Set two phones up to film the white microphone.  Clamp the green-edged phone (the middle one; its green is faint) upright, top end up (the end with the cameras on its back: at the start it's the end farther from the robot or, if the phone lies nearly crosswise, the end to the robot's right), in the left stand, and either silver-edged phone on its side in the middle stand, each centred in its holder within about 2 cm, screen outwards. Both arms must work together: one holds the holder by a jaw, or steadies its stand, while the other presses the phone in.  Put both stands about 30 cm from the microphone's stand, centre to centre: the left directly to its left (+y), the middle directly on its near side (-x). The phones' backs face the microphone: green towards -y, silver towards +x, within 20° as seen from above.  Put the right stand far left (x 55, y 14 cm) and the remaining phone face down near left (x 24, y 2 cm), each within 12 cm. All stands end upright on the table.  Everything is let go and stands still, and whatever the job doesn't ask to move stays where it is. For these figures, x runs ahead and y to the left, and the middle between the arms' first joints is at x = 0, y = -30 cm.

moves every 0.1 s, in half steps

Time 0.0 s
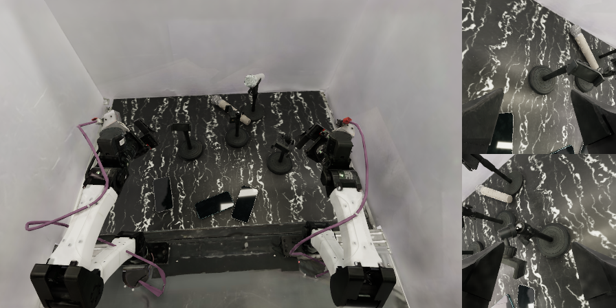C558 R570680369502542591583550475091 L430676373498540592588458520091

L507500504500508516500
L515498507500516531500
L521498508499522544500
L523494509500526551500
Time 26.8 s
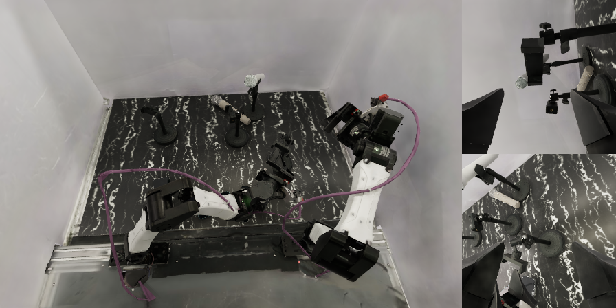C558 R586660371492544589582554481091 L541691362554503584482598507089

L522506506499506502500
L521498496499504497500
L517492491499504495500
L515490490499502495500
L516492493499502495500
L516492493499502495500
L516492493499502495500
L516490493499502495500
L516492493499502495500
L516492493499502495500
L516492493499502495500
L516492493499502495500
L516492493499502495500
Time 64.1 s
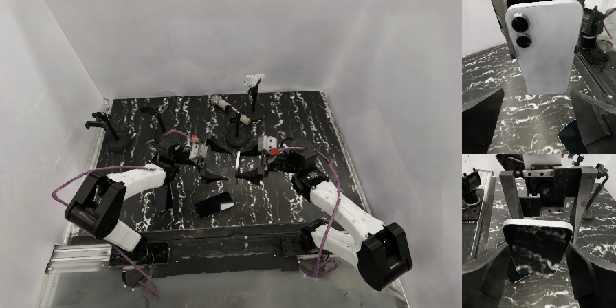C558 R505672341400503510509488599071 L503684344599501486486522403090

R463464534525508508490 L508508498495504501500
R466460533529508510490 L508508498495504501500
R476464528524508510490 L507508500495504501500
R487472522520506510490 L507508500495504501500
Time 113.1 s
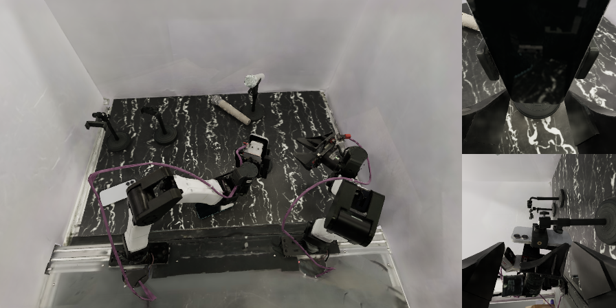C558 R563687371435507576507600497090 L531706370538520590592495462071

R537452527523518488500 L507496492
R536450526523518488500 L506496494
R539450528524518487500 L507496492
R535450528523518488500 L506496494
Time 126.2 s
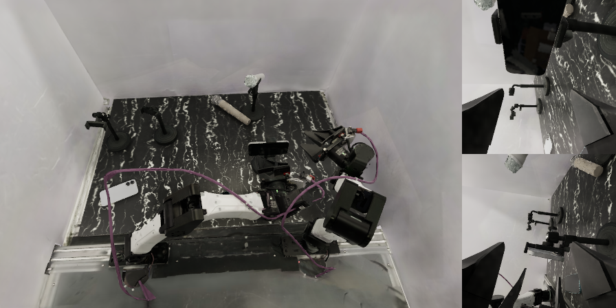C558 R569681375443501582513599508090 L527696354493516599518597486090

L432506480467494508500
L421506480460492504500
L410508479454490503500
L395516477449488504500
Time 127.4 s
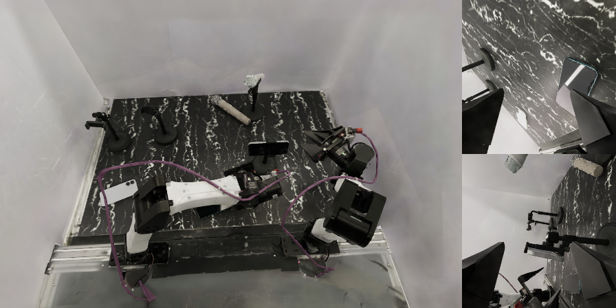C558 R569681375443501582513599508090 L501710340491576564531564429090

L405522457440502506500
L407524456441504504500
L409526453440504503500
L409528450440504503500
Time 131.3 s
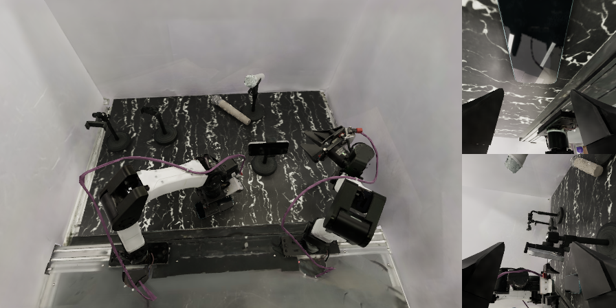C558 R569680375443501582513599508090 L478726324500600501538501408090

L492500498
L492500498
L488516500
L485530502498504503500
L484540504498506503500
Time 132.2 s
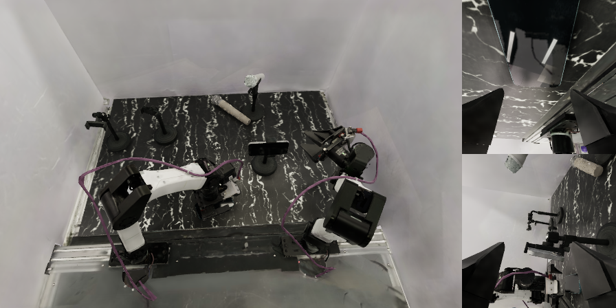C558 R569680375443501582513599508090 L475731323498600499535500406090

L502534508
L506520506
L510508506501498498500
L510504506
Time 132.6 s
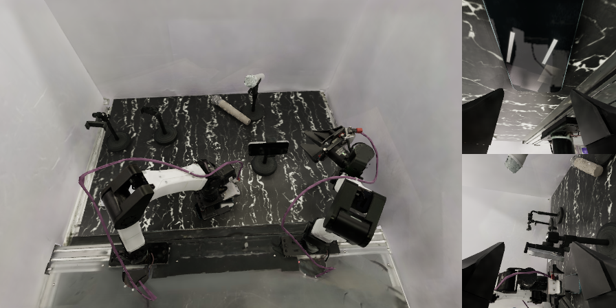C558 R569680375443501582513599508090 L475733323498600499535500406090

L510504506
L510504506
L510504506
L510504506
L509504508
L509504508
L508500507
L510498506
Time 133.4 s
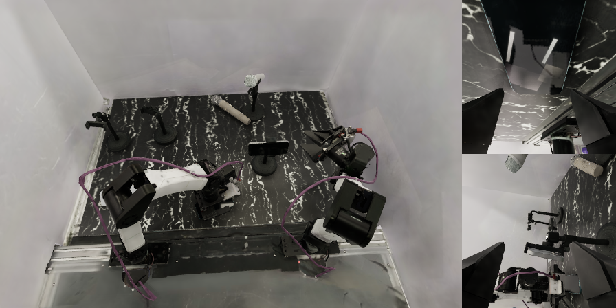C558 R569680375443501582513599508090 L475734323498600499535500406090

L509498505
L509498505
L509498505
L509498505
L507498504
L507498504
L507498504
L507498504
L507498504
L507498504
L507498504
L505498503
L505498503
hold
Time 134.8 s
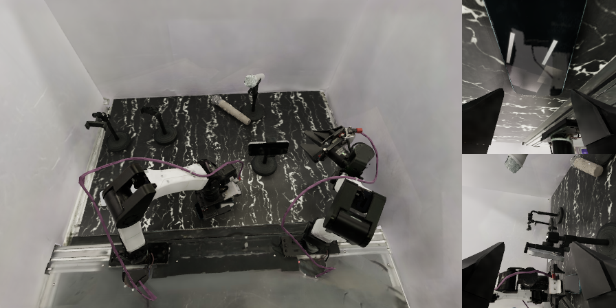C558 R569680375443501582513599508090 L476734323499600500536500407090

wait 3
L500508500
L500516500
L498524499
L497528498
L491532495
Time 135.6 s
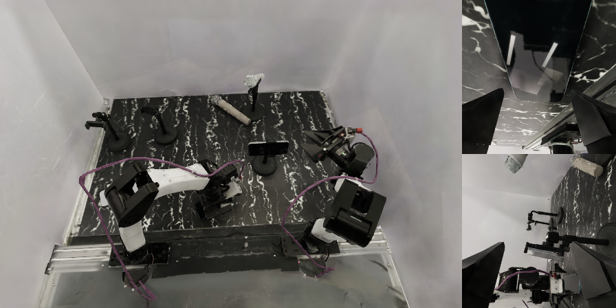C558 R569680375443501582513599508090 L478735325500600501536501407090

L489534491
L484532488
L484528488
L484522488
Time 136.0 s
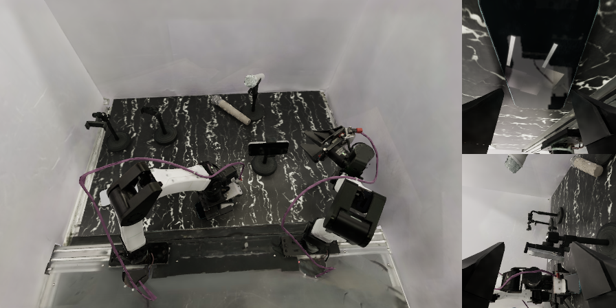C558 R569680375443501582513599508090 L478738325501600501536501407090

L484522488
L484522488
L484524488
L486518489498500503460
L487512490498500503460
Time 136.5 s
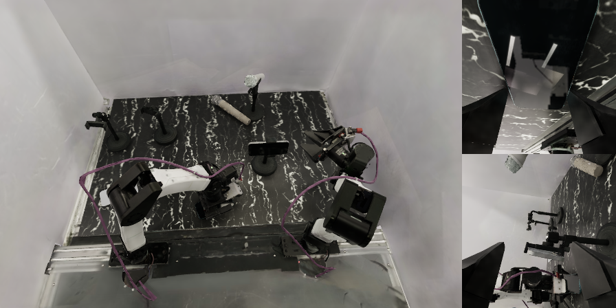C558 R569680375443501582513599508090 L478738325501600501536501407075

L485512491498500503460
L485512491498500503460
L485512491498500503460
L487512490498500503460
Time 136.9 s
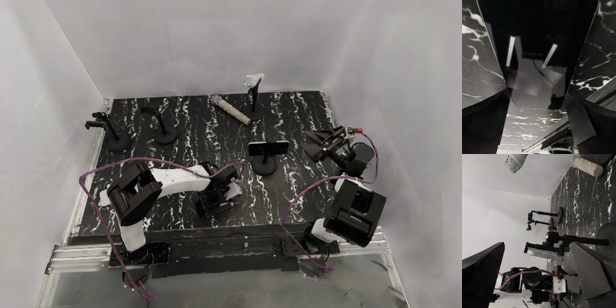C558 R569680375443501582514599508090 L478738325501600501536501407071

L486512489
L487476490
L486440492
L486412492
L490388494
L491412492
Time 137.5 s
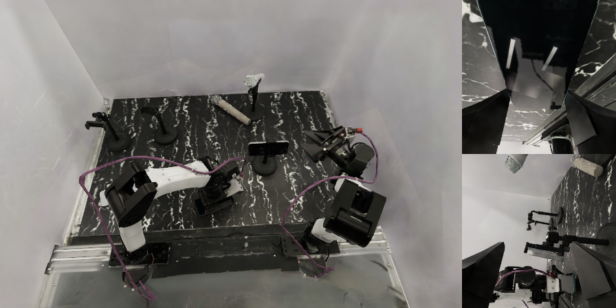C558 R569680375443501582514599508090 L478730325500600501536501407071

L486446489
L480476486
L482486487
L486488489
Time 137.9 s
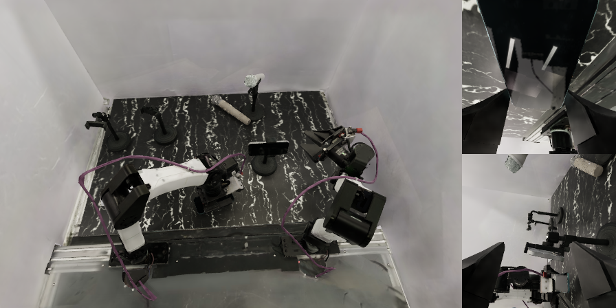C558 R569680375443501582514599508090 L478726325500600501536501407071

L487488490
L486488492
L486488492
L486488492
L487488490
L487488490
L489488491
L488488493
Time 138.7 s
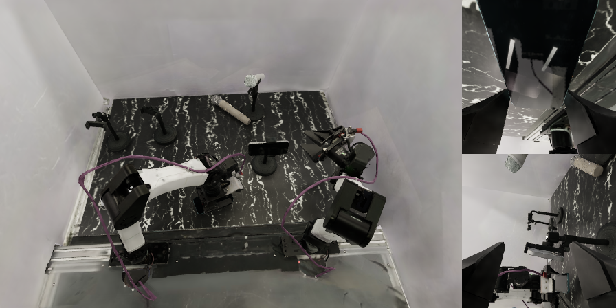C558 R569680375443501582514599508090 L477726325499600500536501407071

L490488494
L490488494
L491488492
L491488492
L491488492
L490488494
L490488494
L491490495
L492492493
L492494493
L491494495
L491494495
L491494495
L492494493
L491494495
L491494495
L491494495
L492494493
R479484515502502492500 L478486513509498489490
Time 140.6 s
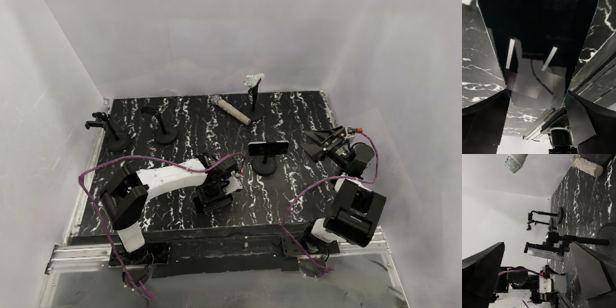C558 R569681375443501582514599508090 L477725324500600501536501407071

R459468529503506483500 L464478532516494477490
R456462534504506481500 L463478538518494474490
R450458540503510479500 L469474551523494469490
R455472548495514481500 L482480552524500468490
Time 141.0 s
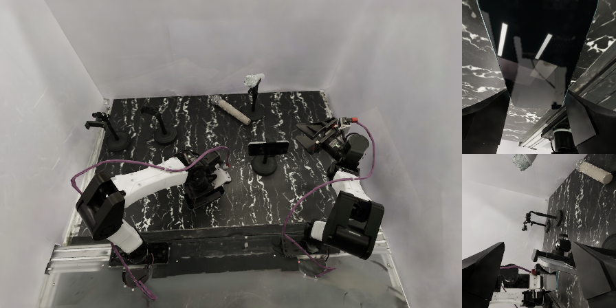C558 R561673379443502582523596514090 L470721329509599509543504410071

R451484550490516482500 L485488549521502468490
R445486556487516478500 L481484551523500469490
R448492560487518476500 L483480555525500466490
R450498563484518476500 L488480556527502467490
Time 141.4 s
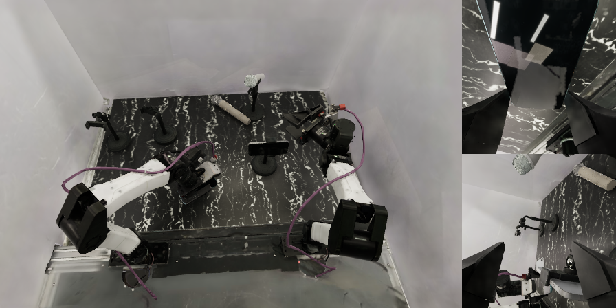C558 R550667386445509583533594511090 L464719335520596519548507413071

R448498560487518476500 L487478557527502467490
R446504559484518476500 L487476560530502466490
R447504552486518477500 L487476560528502468490
R442498549489516479500 L486474562531502467490
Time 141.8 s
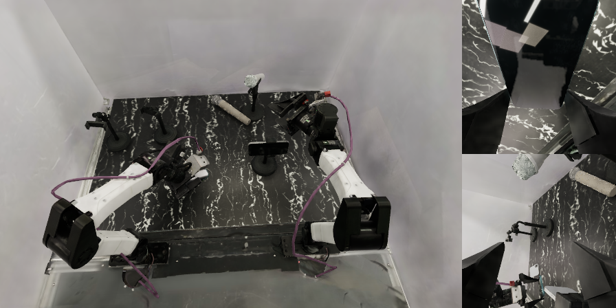C558 R539664393450518585543590507090 L458716341529591529554509417071

R439498547491514480500 L487470564532504466490
R443502540491512483500 L491472562531504467490
R436504536490512489500 L490468564534504467490
R433504534490512497500 L490464567535506465490
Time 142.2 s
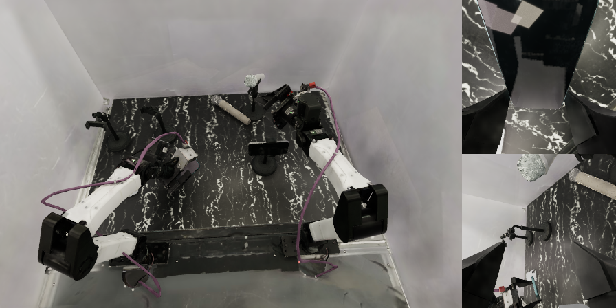C558 R529663398454523586549587503090 L452714347537584540560510421071

R435504531490510501500 L492464563536506468490
R429498529494508506500 L490460567536506468490
R425492527498508511500 L490458567538506467490
R423486526502506513500 L491458565537506469490
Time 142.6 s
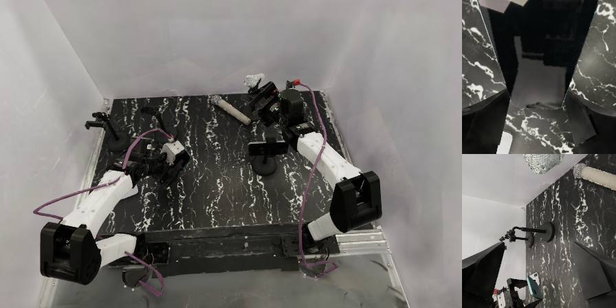C558 R517664401454526585550587501090 L447711354545575549566510426071

R417490522501504517500 L486462566536504468490
R413492520500502519500 L489464566537504466490
R418494516501502522500 L489468566534504467490
R415502510499500525500 L487468564534504467490
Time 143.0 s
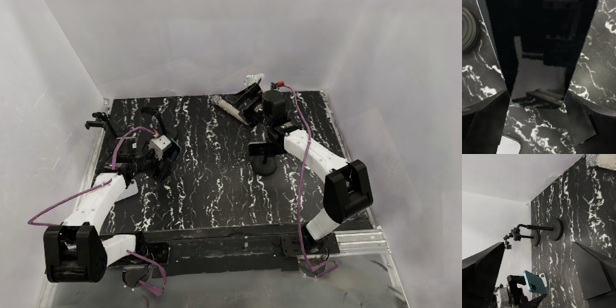C558 R504666402452526584546589500090 L441709361550564559572508431071

R415510505498500527500 L490464564532504466490
R412514503497498528500 L488464563532502466490
R434508505497500524500 L496468549526504472490
R430506504498498527500 L494466548528506473490
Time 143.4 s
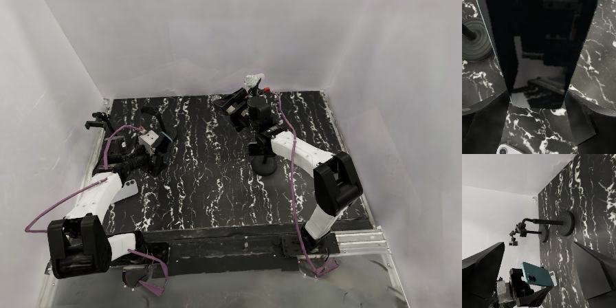C558 R493671401447524582539592498090 L437706367554552566576505435071

R425498504500498531500 L491462550530506474490
R412496503501496533500 L482464552533504473490
R402504497499494532500 L478464552533502473490
R402502497498494534500 L481460551534502474490
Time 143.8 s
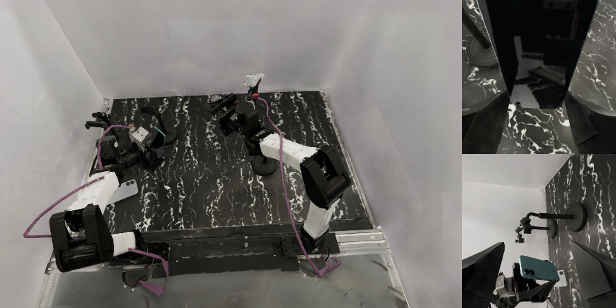C558 R481676400442521579530595496090 L433704373556541572579501439071

R405496499500496535500 L482456550534504474490
R405496499499496537500 L483456548535504477490
R403498498499496537500 L483456544534504478490
R404500496499496537500 L484460539533504480490
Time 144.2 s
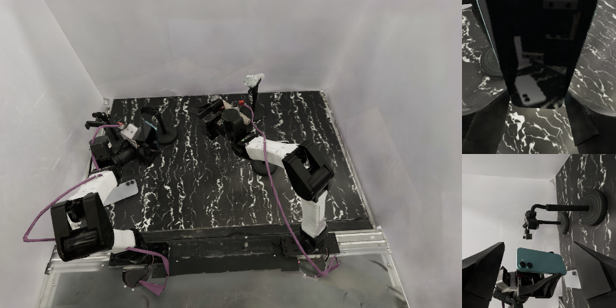C558 R467680399437516576519598495090 L429701379556528578582497442071

R405502494499494537500 L485458537532504482490
R405502494497494536500 L483460536531504484490
R408500494497494536500 L482460534530504485490
R405500494497494536500 L489460526528504491490
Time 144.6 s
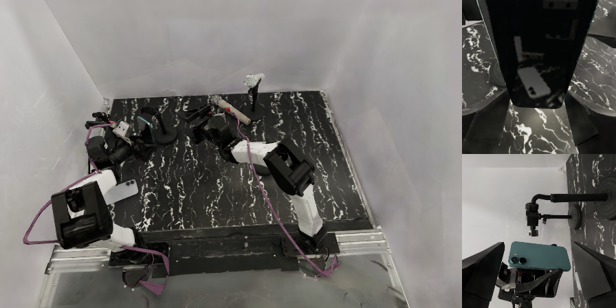C558 R453685398433511573508599493090 L425698384556517581583494444071

R411500493497494536500 L496462519526504499490
R420500494497496533500 L503464511523506504490
R445496495496498526500 L505472508519506507490
R457496505496500519500 L506476506516506505490
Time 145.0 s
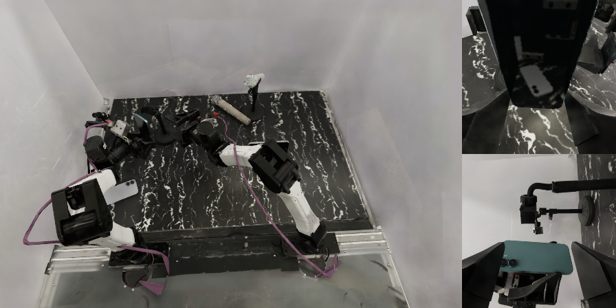C558 R442688397430506571499600491090 L425696385555513582583495445071

R468494511496500511500 L504478505516506505490
R469498516497500510500 L503478507516504505490
R471512513492500505500 L503478507516504505490
R474526508490500501500 L504478505516506505490
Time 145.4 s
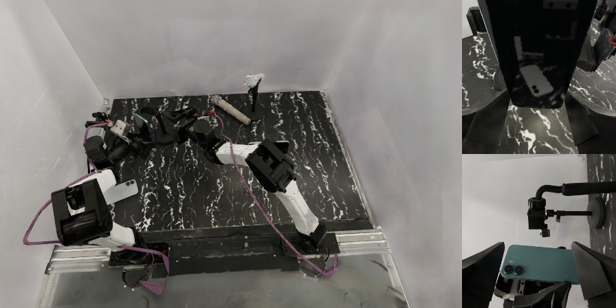C558 R439686400430502571495600492090 L425696385555513582583495445071

R479528504491500499500 L501478505516504505490
R487518502494500499500 L503478507516504505490
R494506499497498501500 L503478507516504505490
R497496498501498503500 L501480505516504505490
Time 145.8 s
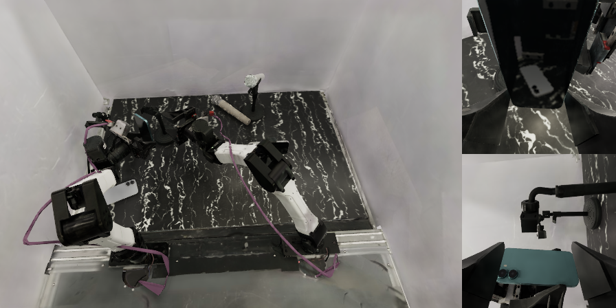C558 R438688401430504571496599490090 L425696385555513582583495445071

R498490499 L502480504514504504490
R498490499 L502480504513504505490
R498492499 L502480504513506505490
R498492499 L502480504513504505490
R498492499 L502480504513504505490
R498492499 L504480505513506505490
R498492499 L502480504513506505490
R498492499 L502480504513504505490
R498492499 L502480504513504505490
R498492499 L504480505513506505490
R498492499 L504482505513506505490
R500492500 L502480504513506505490
R500492500 L502480504513504505490
R498494499 L502480504513504505490
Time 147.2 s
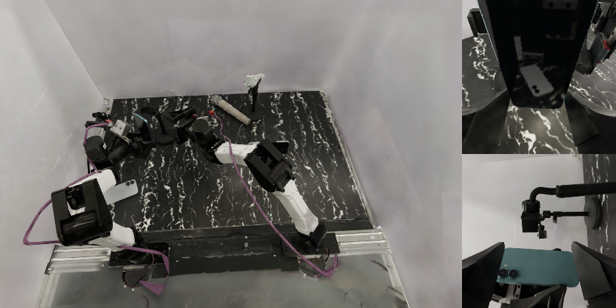C558 R438687401430504571496599491090 L425696385555513582583496445071

R499494502 L504480505513506505490
R499494502 L502482504513506505490
R499494502 L502480504513504505490
L502480504513504505490
L504482505513506505490
L502480504513506505490
